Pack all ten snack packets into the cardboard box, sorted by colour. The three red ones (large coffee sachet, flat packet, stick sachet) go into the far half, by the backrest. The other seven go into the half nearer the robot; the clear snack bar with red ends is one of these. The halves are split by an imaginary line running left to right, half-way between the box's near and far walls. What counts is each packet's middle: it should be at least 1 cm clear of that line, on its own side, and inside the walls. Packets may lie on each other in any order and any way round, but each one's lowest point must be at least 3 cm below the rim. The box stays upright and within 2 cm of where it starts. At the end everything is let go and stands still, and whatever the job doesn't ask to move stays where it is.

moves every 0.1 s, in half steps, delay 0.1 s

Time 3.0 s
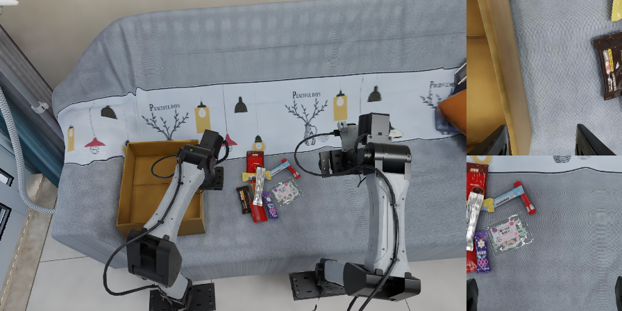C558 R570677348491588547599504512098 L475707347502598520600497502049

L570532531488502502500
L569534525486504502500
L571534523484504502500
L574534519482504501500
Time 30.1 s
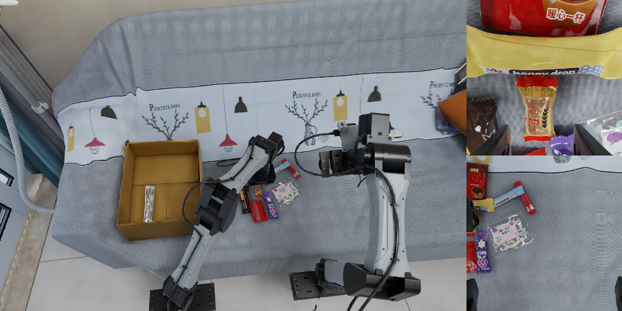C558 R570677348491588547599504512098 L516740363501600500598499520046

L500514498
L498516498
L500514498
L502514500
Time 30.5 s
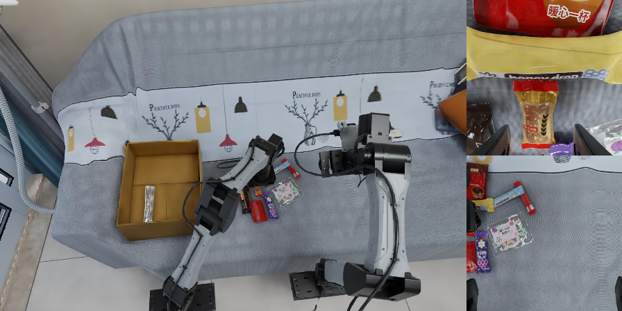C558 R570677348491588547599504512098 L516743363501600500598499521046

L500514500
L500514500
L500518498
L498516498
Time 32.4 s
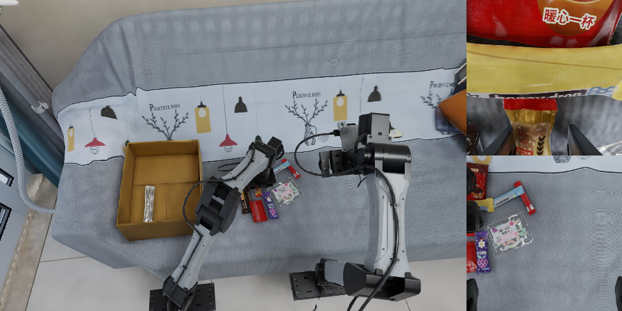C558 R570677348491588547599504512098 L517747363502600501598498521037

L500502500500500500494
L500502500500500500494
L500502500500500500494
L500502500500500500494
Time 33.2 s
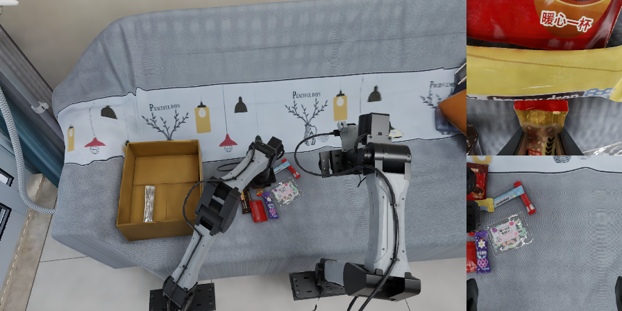C558 R570677348491588547599504512098 L517747363502600501598497521021

L498502498500500500495
L498502498500500502495
L498502498500500502507
L496502497
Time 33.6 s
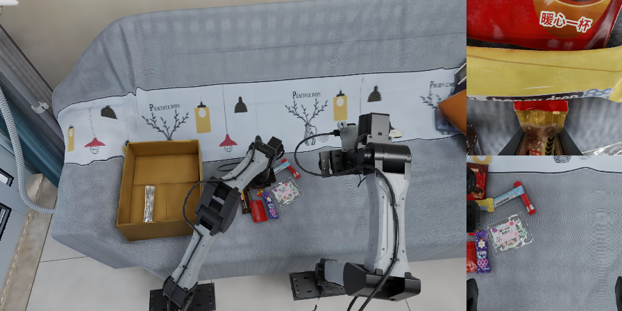C558 R570677348491588547599504512098 L517747363503600501598497521021

L498500498
hold
L500500500
hold
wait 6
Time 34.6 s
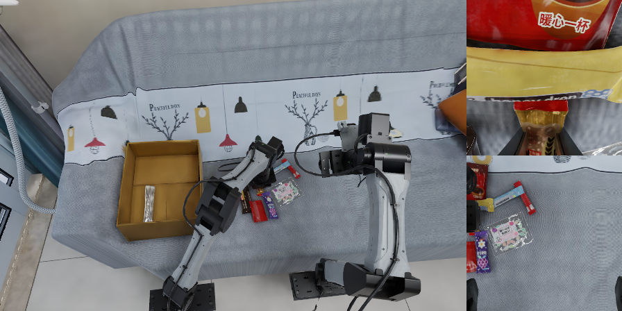C558 R570677348491588547599504512098 L517747364503600502598497521021

hold
hold
L493468495
L487438494500500500500
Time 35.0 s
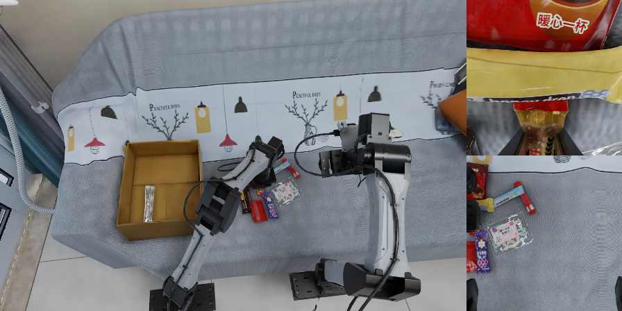C558 R570677348491588547599504512098 L517747364503600501598497521021

L464398486501500496500
L440368479501500492500
L419350472504502488500
L430366479506502489500
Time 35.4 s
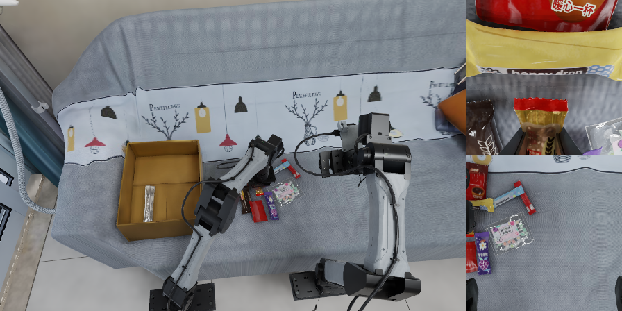C558 R570677348491588547599504512098 L515740361502600499598498521021

L425376477506504489500
L430404469504506488500
L423414460500506488500
L417410461504506486500
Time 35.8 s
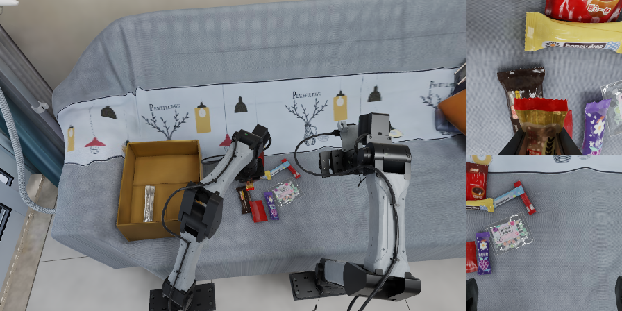C558 R570677348491588547599504512098 L505726359506600501598494521021

L418404467506506485500
L419408463508506485500
L421414462508508485500
L417422457508508485500
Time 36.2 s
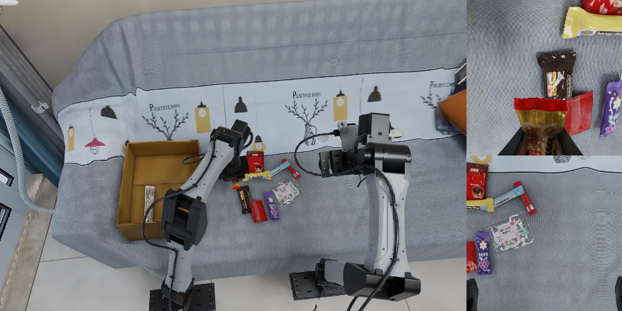C558 R570677348491588547599504512098 L493716356511599502597489522021

L417424457508508485500
L418428455511508483500
L420430456511510483500
L420434454513510484500
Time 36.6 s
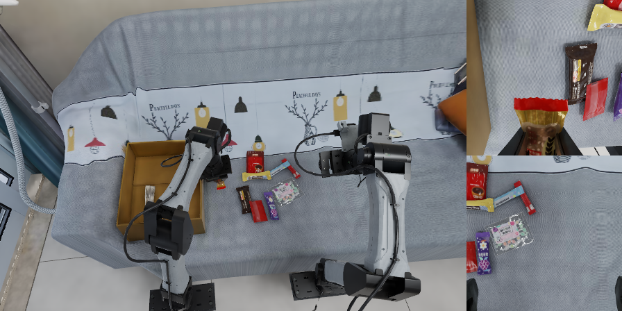C558 R570677348491588547599504512098 L480709353516599504596483522021

L420438454513510484500
L418448451512510486500
L421452450512510486500
L423466450512512488500
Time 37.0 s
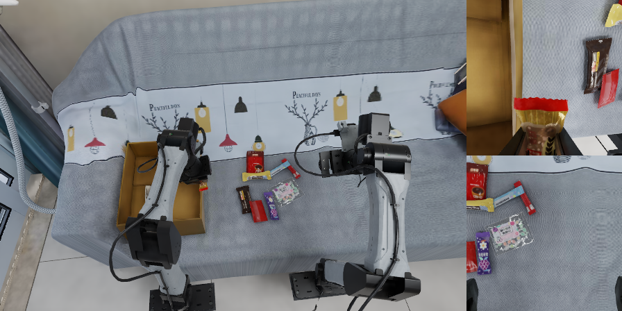C558 R570677348491588547599504512098 L466703349522597507595477521021

L425478450510512487500
L434504454508514489500
L446524457508514489500
L467544467508514489500
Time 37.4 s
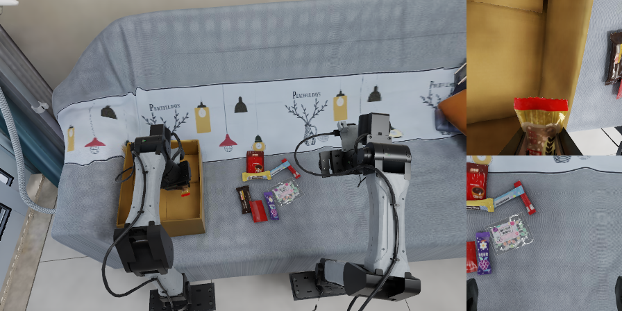C558 R570677348491588547599504512098 L453705343526597505594474521021

L482552483512512488500
L494554499518510491500
L499558508520508491500
L504558515519506493500
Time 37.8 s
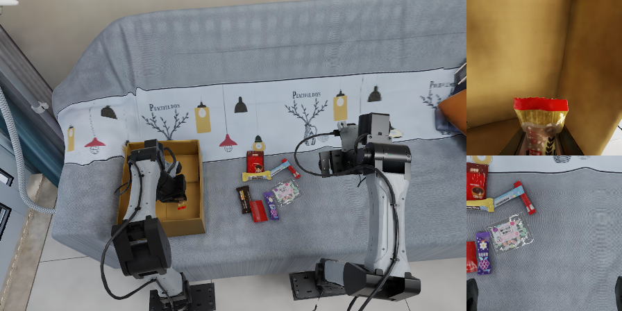C558 R570677348491588547599504512098 L450717338530595498594471520021

L504554517519504493500
L503540519519504493500
L503538519517504494500
L504534517515504494500
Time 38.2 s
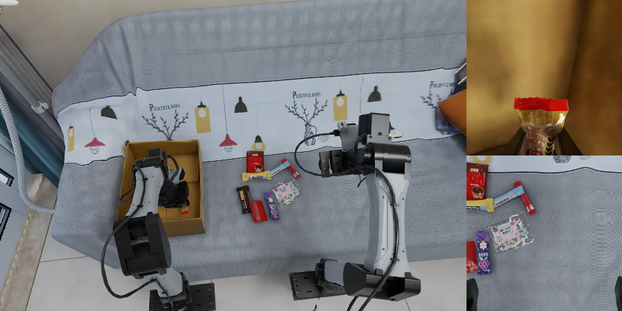C558 R570677348491588547599504512098 L450727338532595499593469518021

L506532513513502496500
L507528509511502496500
L505516509511502496500
L505512509511502496500
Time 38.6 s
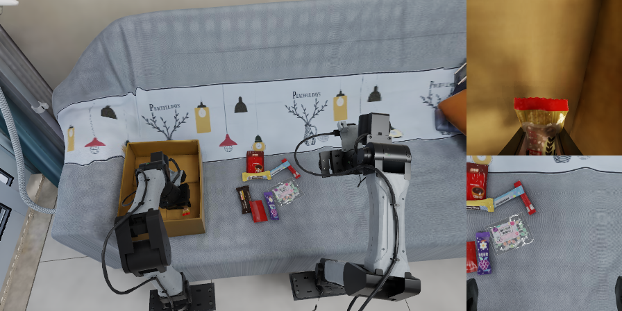C558 R570677348491588547599504512098 L450732339532595501593469517021

L505512507509502495500
L508514503509502495500
L508516503507502495500
L508516501507502495500
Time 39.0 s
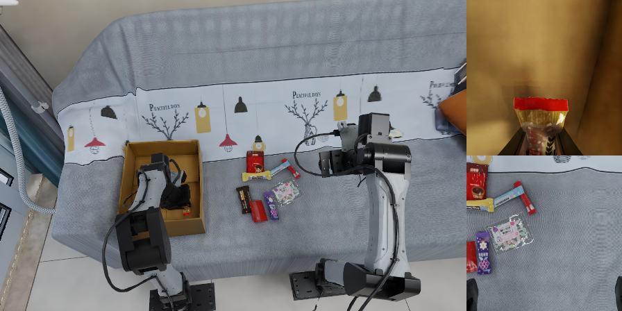C558 R570677348491588547599504512098 L450735339532595501593469517021

L508510503509502495500
L508506501509502495500
L508500503509500495500
L508496503509500495500
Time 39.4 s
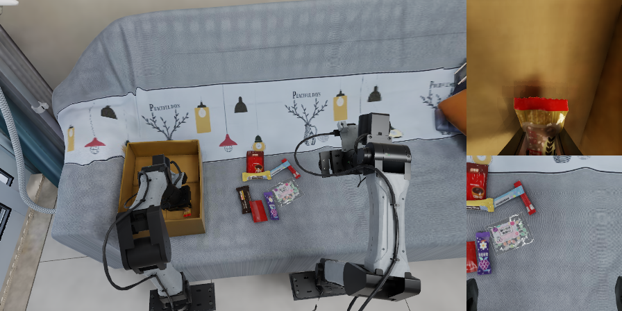C558 R570677348491588547599504512098 L450737340532595501593469517021

L508496501507500495500
L508496501507502495500
L508496499507502495500
L508496499507500495500
L506496501507500495500
L506496501507500495500
L508496499507500495500
L508496499507500495500
L508496499507500495500
L506496499507500495500
L506496499507500495500
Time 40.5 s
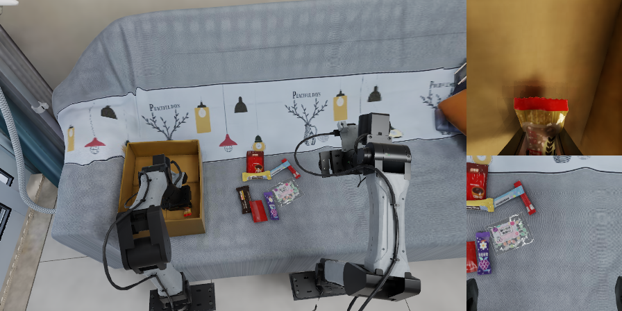C558 R570677348491588547599504512098 L451737340532595502593468516021

L506494501507500495500
L503492505507500497500
L504492503507500497500
L504492503507500497500
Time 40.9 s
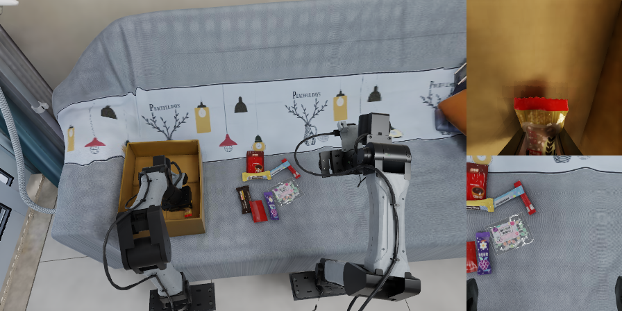C558 R570677348491588547599504512098 L451737340533595502593468516021

L504492503507500497500
L504492503507500497500
L504492503507500497500
L502492502507500497500
L502490502
L499488504
L497488504
